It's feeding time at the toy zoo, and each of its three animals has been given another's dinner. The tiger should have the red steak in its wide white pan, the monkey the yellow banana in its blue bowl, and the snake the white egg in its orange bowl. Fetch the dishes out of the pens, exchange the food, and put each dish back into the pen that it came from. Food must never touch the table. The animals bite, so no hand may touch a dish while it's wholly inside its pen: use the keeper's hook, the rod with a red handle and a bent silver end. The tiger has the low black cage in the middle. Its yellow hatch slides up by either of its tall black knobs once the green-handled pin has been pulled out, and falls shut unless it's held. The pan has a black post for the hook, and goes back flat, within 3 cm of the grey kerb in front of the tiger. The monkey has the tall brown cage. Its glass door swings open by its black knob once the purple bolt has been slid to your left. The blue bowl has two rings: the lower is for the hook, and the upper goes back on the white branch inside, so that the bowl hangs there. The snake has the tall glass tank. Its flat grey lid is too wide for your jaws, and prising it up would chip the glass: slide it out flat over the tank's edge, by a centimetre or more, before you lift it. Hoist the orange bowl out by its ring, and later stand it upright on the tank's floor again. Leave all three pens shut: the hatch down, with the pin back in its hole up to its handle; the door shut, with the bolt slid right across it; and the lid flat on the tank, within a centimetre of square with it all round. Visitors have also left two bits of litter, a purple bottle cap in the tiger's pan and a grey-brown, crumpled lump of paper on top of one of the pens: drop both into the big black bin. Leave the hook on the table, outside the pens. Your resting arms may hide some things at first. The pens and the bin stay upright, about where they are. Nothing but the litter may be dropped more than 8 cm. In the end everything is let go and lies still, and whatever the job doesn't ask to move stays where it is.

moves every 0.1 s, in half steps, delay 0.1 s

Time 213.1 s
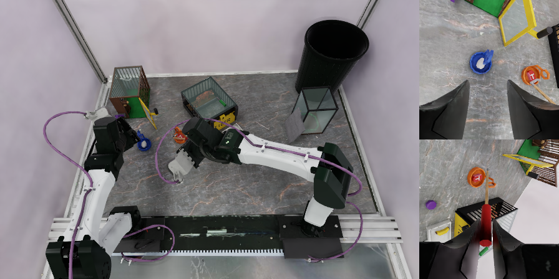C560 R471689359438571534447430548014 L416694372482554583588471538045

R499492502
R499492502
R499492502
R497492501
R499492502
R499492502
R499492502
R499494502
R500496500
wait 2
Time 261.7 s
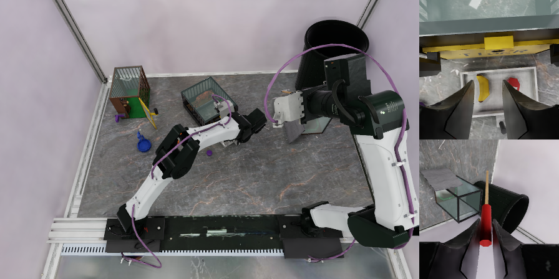C560 R556639364468568565485428568014 L505729395465563569587496549033

hold
L502496501
L502496501
L502496501
L502496501
L502496501
L502496501
L502496501
L502496501
L502496501
L502496501
L502496501
L502496501
L502496501
L502496501
L503498499
L503502497
L504508495499502502500
L503516493
L504516491
L502522490498502505500
L500528491497502507500
L497532492495500506500
L499528493497500507500
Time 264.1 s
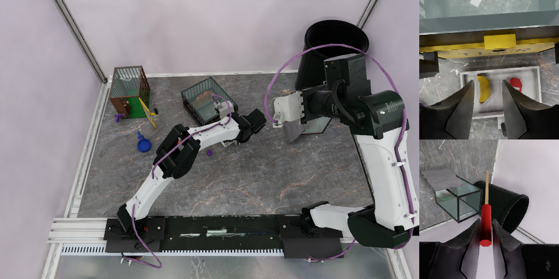C560 R556639364468568565485428568014 L504732395464564568588498548033

L501522494
L502510496
L498504499
L500502500500500500467
L501502498500500500467
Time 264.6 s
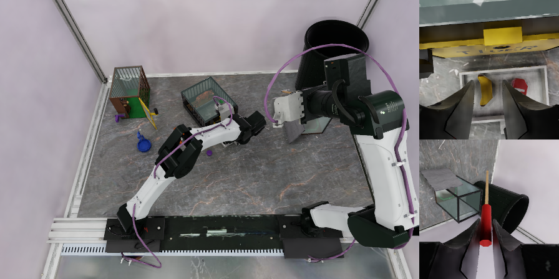C560 R556639364468568565485428568013 L504734395463564567588499548021

L503502497500500500479
L502502496499500502487
L504502495500500500487
L502504496499500502487
L500504496
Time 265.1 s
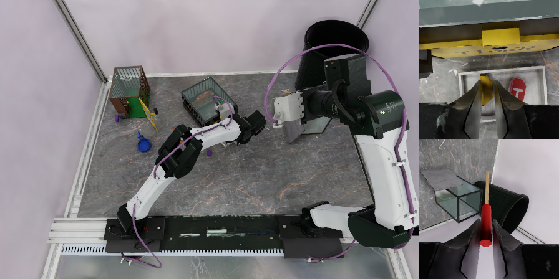C560 R556639364468568565485428568014 L504733395464564567588499548014

L497504497
L497504497
hold
hold
hold
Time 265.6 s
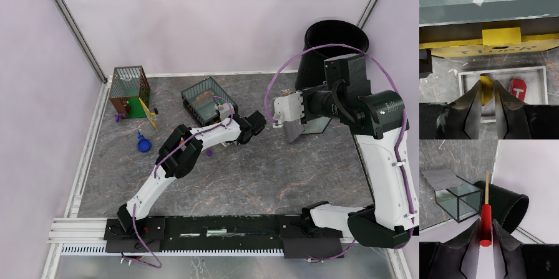C560 R556639364468568565485428568014 L504734395463564567587499549014

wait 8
L500492500503500499490
L502482501
L503468503505500494490
L505454504508500493490
L508438506509500489490
L508422506511500485490
L514388498514500482490
L520356489518498480490
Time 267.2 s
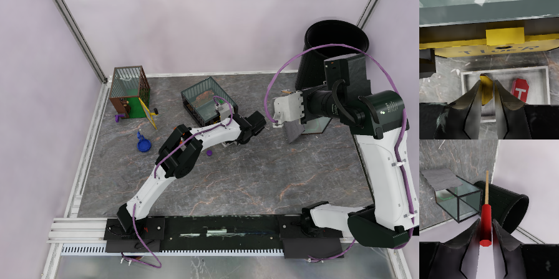C560 R556639364468568565485428568014 L504733395463564567587500549014

L526338472518500480490
L526362477517500481490
L524362467516502483490
L485400469509508484490
L450424471504516486490
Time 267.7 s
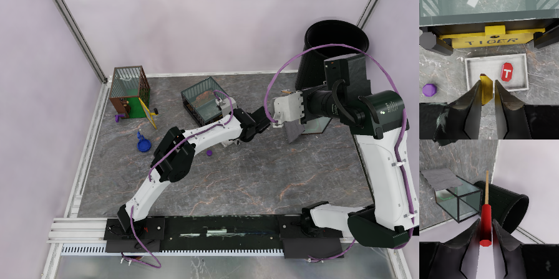C560 R556639364468568565485428568014 L507717390467564570588494547014

L449438482504514486490
L452444489503516484490
L457452503505516480490
L434472490499518487490
L451468496501514487490
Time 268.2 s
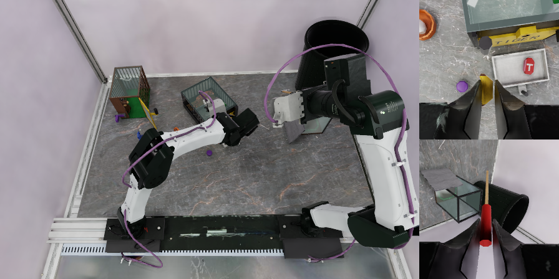C560 R556639364468568565485428568014 L492713381471566570592498540014

L459458499503516484490
L458460496505516485490
L435472484500518489490
L449468490501516487490
L452466494502516486490
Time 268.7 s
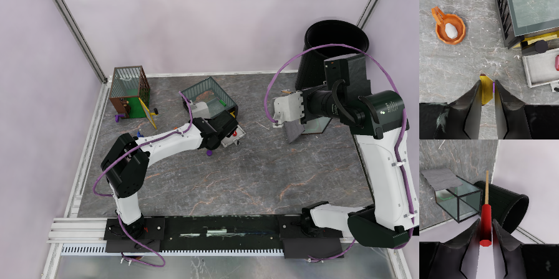C560 R556639364468568565485428568014 L480711378474567569594500535014

L450470493502518486490
L433478483500520489490
L453476492502518490490
L455474497503520488490
L454482499503522488490
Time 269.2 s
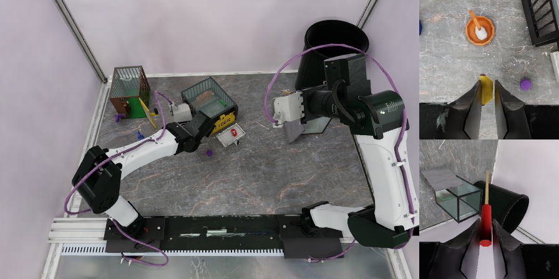C560 R556639364468568565485428568013 L466708374479570568596501529014

L443494494502520490490
L434492497502522490490
L440490502505524489490
L447492505505526489490
L446496504507526490490
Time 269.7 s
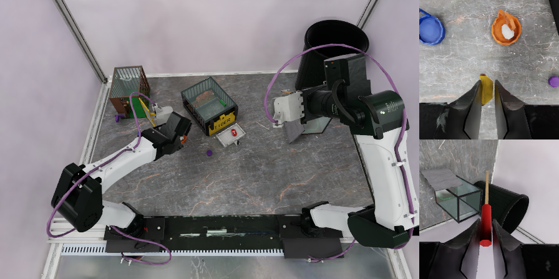C560 R556639364468568565485428568014 L449710371483573566597502523014

L447496505507530490490
L451494507507528490490
L448492508508528493490
L448492509510530492490
L452494509510530493490
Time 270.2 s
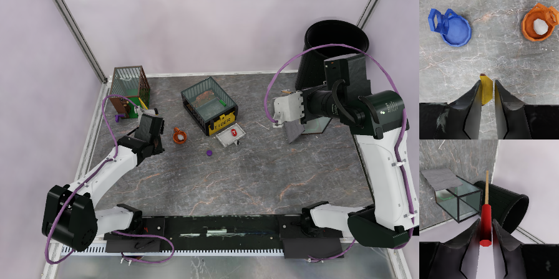C560 R556639364468568565485428568014 L434713368488577563599502515014

L446494513514528493490
L445490519516526494490
L453492523518524495490
L465502535520518496490
L485510544520516496490
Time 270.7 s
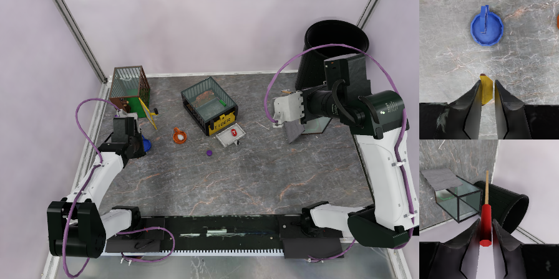C560 R556639364468568565485428568014 L420715367491579561599502512014

L494512548520512496490
L499516546517510497490
L503510543520508496490
L505506542520508496490
L504504539520506496490
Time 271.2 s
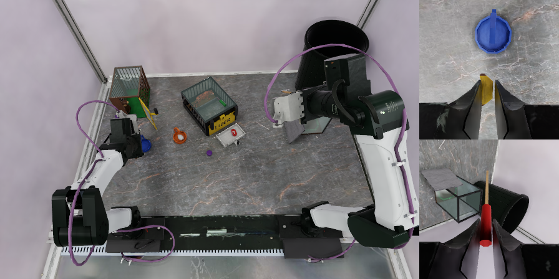C560 R556639364468568565485428568014 L418721369492579561599502510014

L505500537518506495490
L505498533518506495490
L506498531518506495490
L506500531516506494490
L507500529515506496490
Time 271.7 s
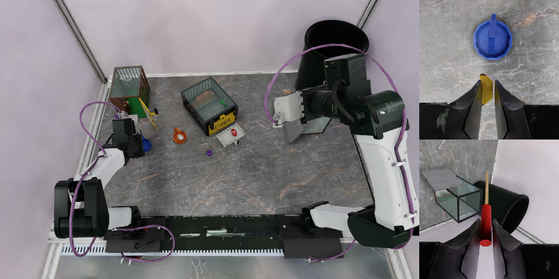C560 R556639364468568565485428568013 L418724371492579561600502510014

L505496528515506496490
L506488527518506495490
L506484525518506495490
L505484524518506495490
L505486522516506494490
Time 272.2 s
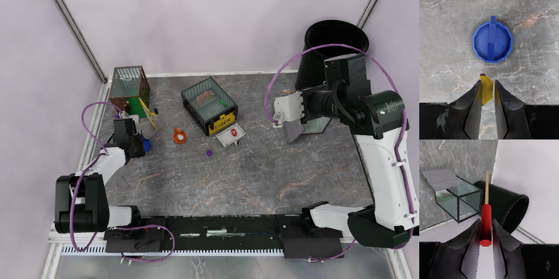C560 R556639364468568565485428568014 L418726372492580560600502510014

L505486522516506494490
L506486520515506496490
L507484519514504498490
L503484517512504499490
L501484512509502500490
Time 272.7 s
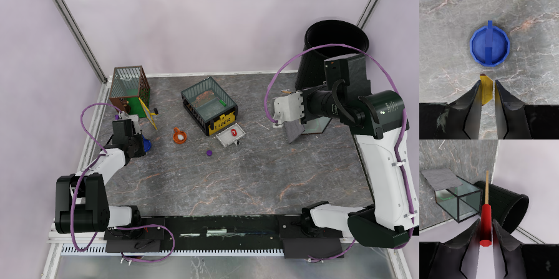C560 R556639364468568565485428568014 L418726374495577564600500507014

L501488507
L499494502
hold
hold
hold
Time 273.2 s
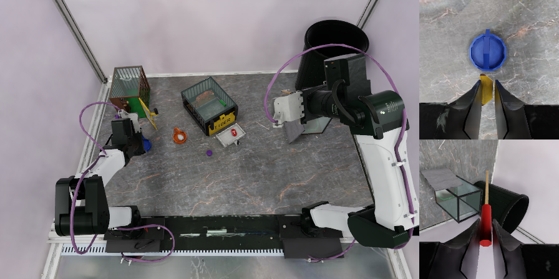C560 R556639364468568565485428568014 L419724375496575566600499507014

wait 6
L499504506500500500490
L498506514502502501490
L497508531508504501490
L494510548512506503490
L495506546513506501490
L497502547515506500490
L498496548515506500490
L499496546515504500490
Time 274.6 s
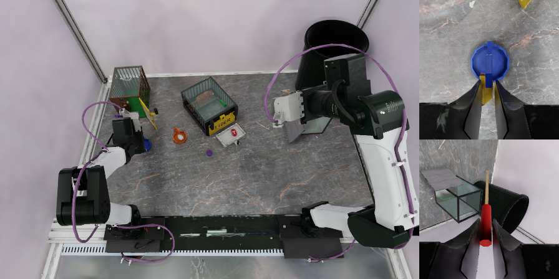C560 R556639364468568565485428568014 L417727380496573568600501505014

L501500542513504499490
L502496540513502499490
L502494540516502498490
L501496538513502499490
L502496536513502499490
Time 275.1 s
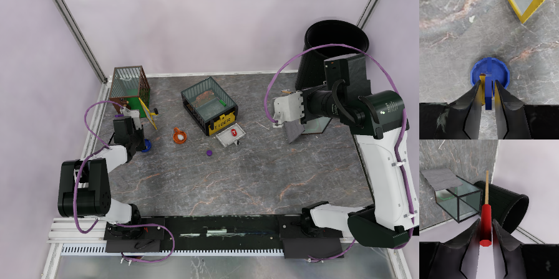C560 R556639364468568565485428568014 L417728384496570572600501504014

L501498531510502498490
L502498525509502500490
L502496521507502499490
L503494519507502499490
L502496514
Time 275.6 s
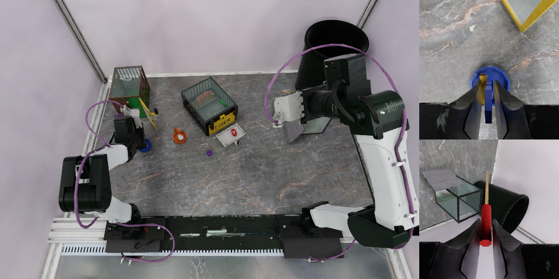C560 R556639364468568565485428568014 L417728387496567574600501504014

L502496514
L503498512
L502498510
L502498510
L501496507
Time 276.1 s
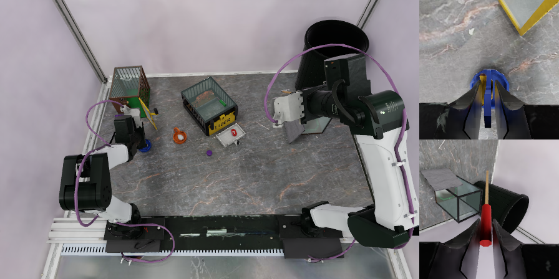C560 R556639364468568565485428568014 L417728388497566575600500504014

L500496504
L498496504
L498496504
L499496502
L499496502
L499496502
L499496502
L499496502
L499496502
L499496502
L499496502
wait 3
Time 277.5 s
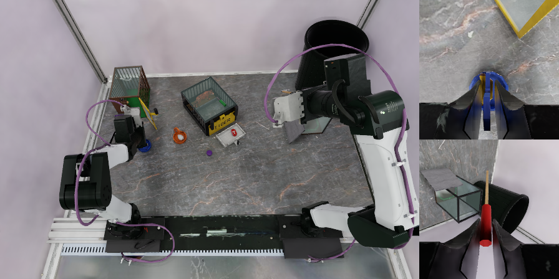C560 R556639364468568565485428568014 L418728389497566575600500503014

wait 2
L499506497498500499490
L500512496496500500490
L499524493491500500490
L500538489487500499490
L501544487485500500490
L500542485485500500490
L500528489489500500514
L501518492494500499512
L501514494496500500511
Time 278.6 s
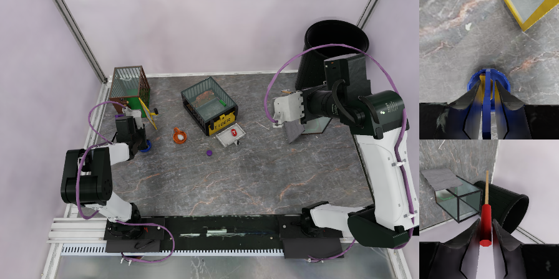C560 R556639364468568565485428568014 L418732388498569572600500503024

L501514494
L501514494
L501514494
L500502496498500499500
L500490500503500499500
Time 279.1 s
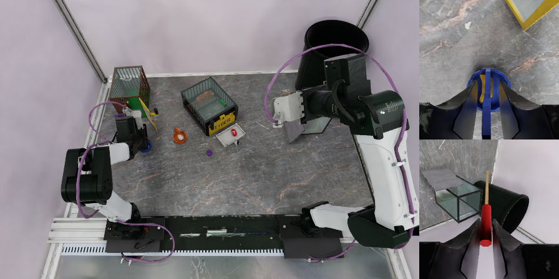C560 R556639364468568565485428568013 L418733387498570571600500503025

L500466496509500500500
L500444491513500499500
L501418463513500501500
L503408435509500500500
L503412409502496496500
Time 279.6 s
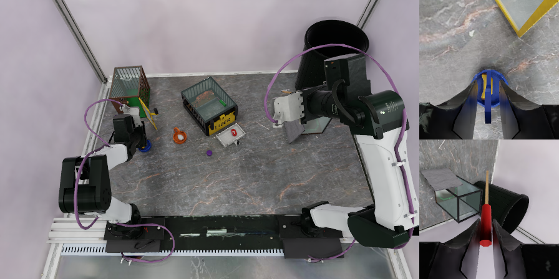C560 R556639364468568565485428568014 L417720387497563578600500503025

L504428394494494493500
L501454406491482485500
L499468425493474477500
L499470449496464470513
L494462464504458467513
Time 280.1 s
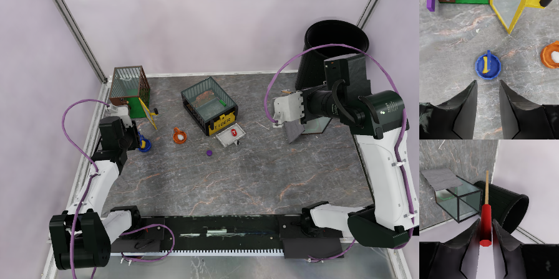C560 R556639364468568565485428568014 L418705376496558581600495508026

L490448478511454466509
L489442484517452466500
L492452488516458470500
L493462490511464474500
L497478492506476483500
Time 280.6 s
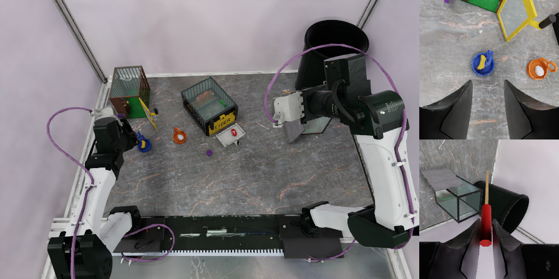C560 R556639364468568565485428568014 L416696372485554583592476532037

L500486496503484488500
L502492496502490495500
L503494497502494496500
L503492497
L503492497
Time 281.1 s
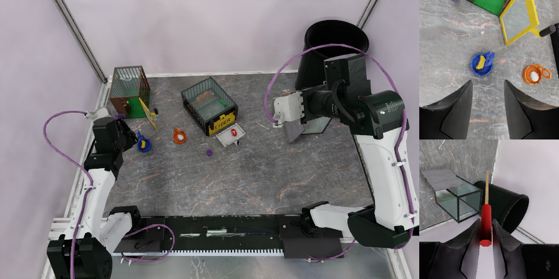C560 R556639364468568565485428568014 L416695372483555582588472537037

L503492499
L502492501
L500494500
hold
hold
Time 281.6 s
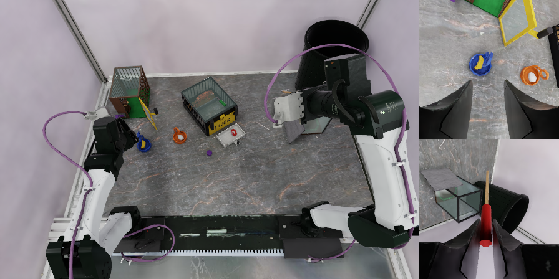C560 R556639364468568565485428568014 L416694372482554582588471538037

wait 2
R479508508505498504490
R460514515508498506490
R434524514510492507490
R419520510512486508490
R413516509513484510490
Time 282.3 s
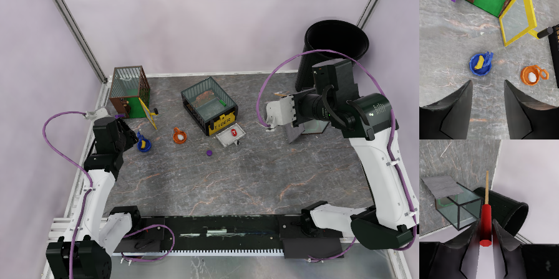C560 R547644365463568563480428566014 L416694372482554582588471538037

R437504509513490510490
R437508504511488509490
R434512501507486508490
R419522494506480505490
R434518497505484504490
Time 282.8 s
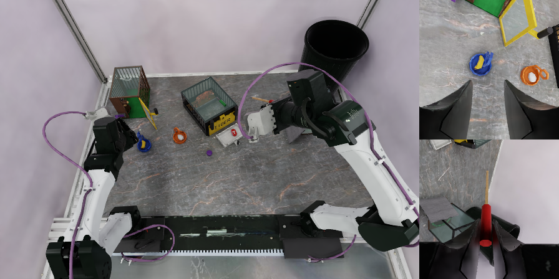C560 R533649364453565559473425561014 L416694372482554582588471538037

R432520500505484504490
R429524503505484504490
R414532501503480503490
R429530503501484503490
R428526505503484503490
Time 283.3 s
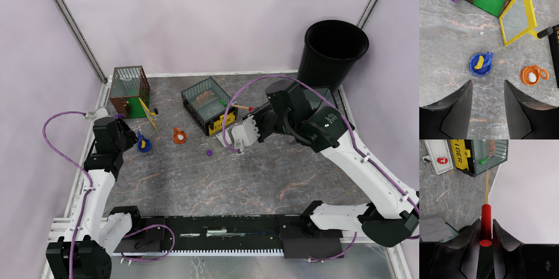C560 R520655362446565553465425557014 L416694372482554582588471538037

R424524503506482507490
R409528498506476507490
R419526499506480507490
R417524500506478507490
R415522499506478507490
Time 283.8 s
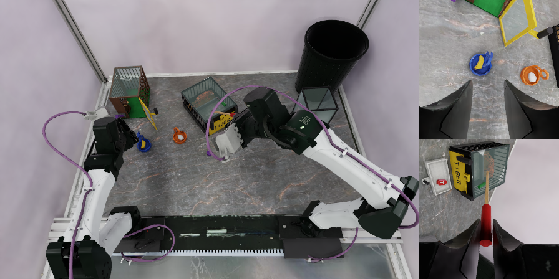C560 R508660362441564548461425553014 L416694372482554582588471538037

R405526497507474508490
R418522496506476505490
R418526496506476505490
R416524497506476505490
R404528494506472507490
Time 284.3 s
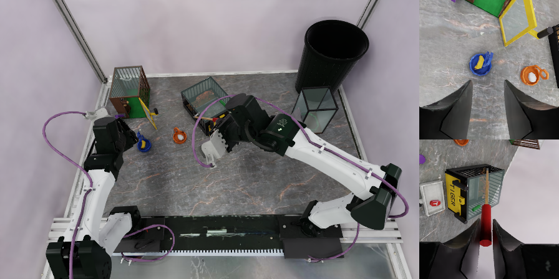C560 R493666362434562541456423546014 L416694372482554582588471538037

R420526493505476504490
R424534492503478503490
R430538495504478502490
R430542495502478501490
R442554498498484495490
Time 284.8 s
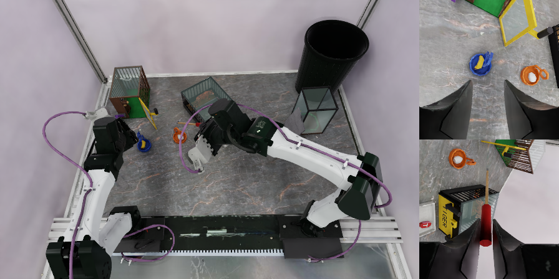C560 R480674362429563533451423540013 L416694372482554582588471538037

R458552501496490494490
R471540502496494494490
R479518502
R483512499
R483508499500494500490
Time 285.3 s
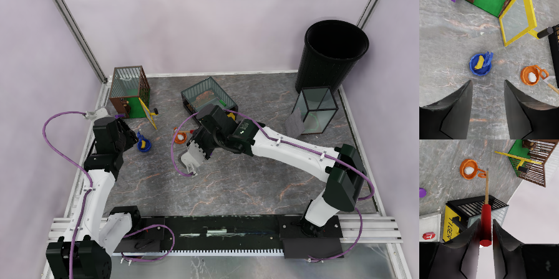C560 R477683362433568529445428542014 L416694372482554582588471538037

R483510499
R484516497498494499490
R484516497498496499490
R486514498498496499490
R486518498497496497490
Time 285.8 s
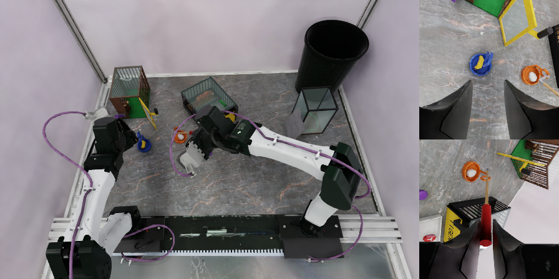C560 R475686363433569528444429542014 L416694372482554582588471538037

R488514497
R488506497
R489496495
R491492496
R491492496
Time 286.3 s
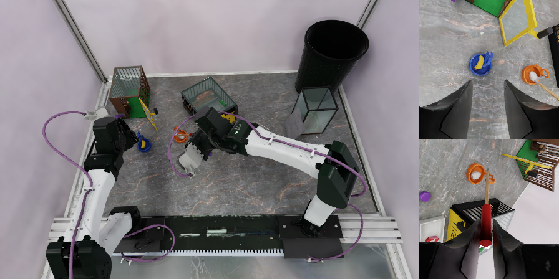C560 R475688363435571527443430543013 L416694372482554582588471538037

R491492496
R491492496
R491492496
R495496496
hold
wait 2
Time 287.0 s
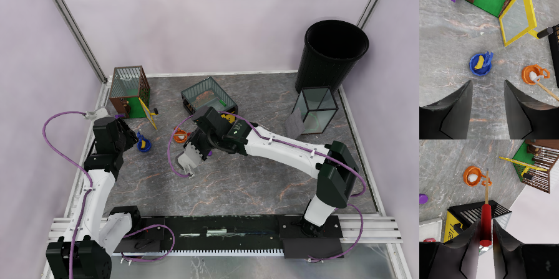C560 R474687363434570526442430542014 L416694372482554582588471538037

hold
R505504504
R507504510500502500490
R513506519500506500490
R520506529500508500490
R522504530500510500490
R526502536500510500490
R522502530500510500490
R518502523500508500490
R510502511
R505502504500502500490
